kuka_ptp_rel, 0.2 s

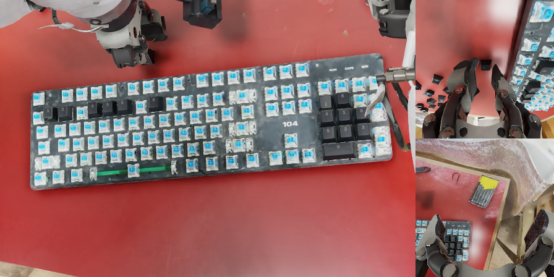R joints -88 -79 92 -126 -77 -3 63, 463 -242 194, 81 12 -57, 16 -99 2, 121. L joints 10 -75 13 -62 24 -29 -61, 454 98 24, 0 0 -100, -99 -13 0, 17. Camera 112 -205 848, 26 24 -94, 10 -97 -22

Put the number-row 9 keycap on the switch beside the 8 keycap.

L: PTP_REL {A1 0.38, A2 -0.31, A3 0.16, A4 0.51, A5 0.33, A6 0.00, A7 0.41}
L: GRIP(16.6)
